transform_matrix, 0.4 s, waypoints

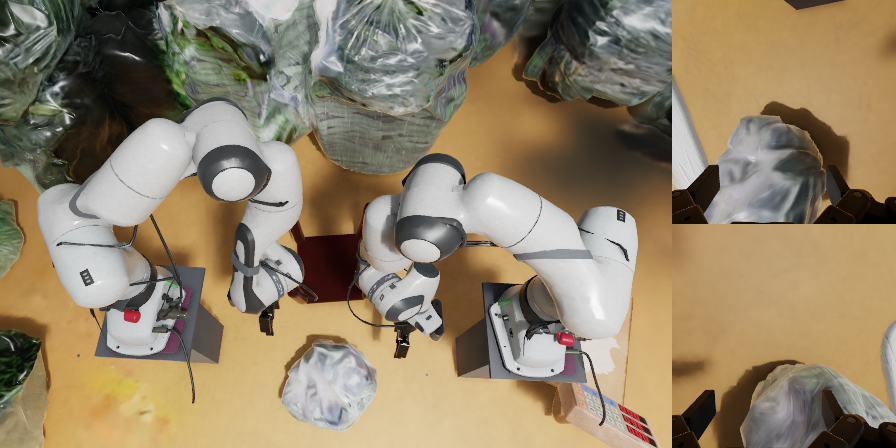R -45 -189 239, -39 9 -91, -91 7 40, 88. L -13 182 322, -41 -6 -91, 91 -4 -41, 88. Camera -290 -3 1648, 41 1 -91, 5 -100 1
right matrix: -0.096 -0.914 -0.395 -0.045 -0.994 0.065 0.090 -0.189 -0.056 0.401 -0.914 0.239; gripper: 0.088
left matrix: 0.017 0.913 -0.408 -0.013 0.997 -0.045 -0.058 0.182 -0.072 -0.406 -0.911 0.322; gripper: 0.088

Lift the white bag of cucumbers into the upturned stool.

right matrix: -0.110 -0.927 -0.358 -0.130 -0.927 -0.034 0.374 -0.167 -0.359 0.373 -0.856 0.161
left matrix: 0.057 0.933 -0.354 -0.121 0.954 -0.155 -0.256 0.193 -0.294 -0.323 -0.899 0.153
